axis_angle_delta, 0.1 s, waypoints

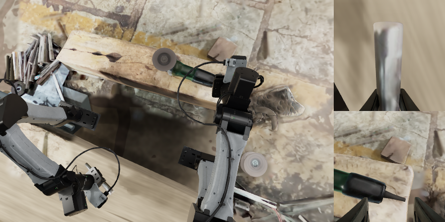R 322 -263 209, 67 18 -72, 26 -96 0, 45. L -217 68 59, -13 -24 -96, -91 40 3, 20. Camera 93 -202 872, 7 14 -99, 34 -93 -10

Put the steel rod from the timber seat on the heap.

right position: 0.0 0.0 0.0; rotation: 0.57 -0.35 -0.75 0.4; gripper: 4.4
left position: 6.8 0.4 2.8; rotation: 0.72 0.67 0.17 2.4; gripper: 0.0
